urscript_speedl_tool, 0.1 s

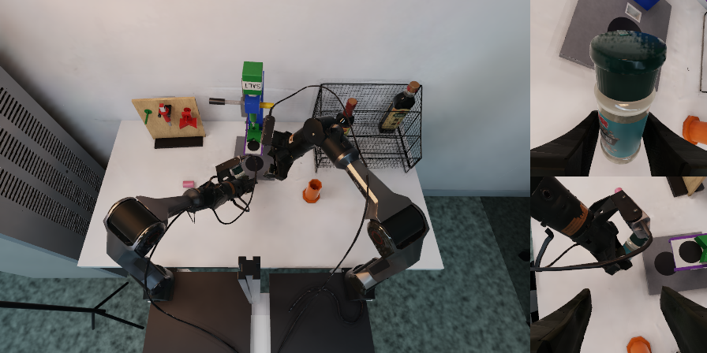R 27 708 403, -48 87 9, 17 -1 99, 65. L -50 888 421, 37 78 50, 86 -49 13, 38. Camera 965, 2 89 46, 100 -2 0

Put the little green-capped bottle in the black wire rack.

speedl(in_tool([0.000, 0.000, 0.000, 0.00, 0.00, 0.00]), a=5) # right
rq_move(86) # right
speedl(in_tool([0.004, 0.039, -0.012, -0.39, 0.10, 0.62]), a=5) # left
rq_move(199) # left
